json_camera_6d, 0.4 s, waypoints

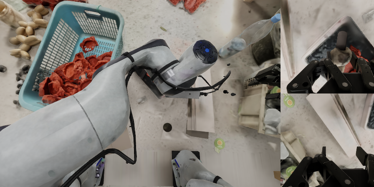R 422 -12 392, 2 16 99, -73 -68 12, 66. L 166 -61 616, 1 13 99, -100 -5 2, 44. Camera 789, -2 -16 -99
{"right": {"position": [0.422, -0.012, 0.392], "rotation": [-0.686, 0.721, -0.098, -0.727, -0.675, 0.123], "gripper": 0.066}, "left": {"position": [0.166, -0.061, 0.616], "rotation": [-0.050, 0.990, -0.131, -0.999, -0.048, 0.022], "gripper": 0.044}}

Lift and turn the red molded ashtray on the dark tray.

{"right": {"position": [0.298, -0.080, 0.471], "rotation": [-0.695, 0.712, -0.103, -0.719, -0.684, 0.124], "gripper": 0.066}, "left": {"position": [0.002, 0.053, 0.601], "rotation": [-0.060, 0.985, -0.161, -0.998, -0.055, 0.036], "gripper": 0.004}}
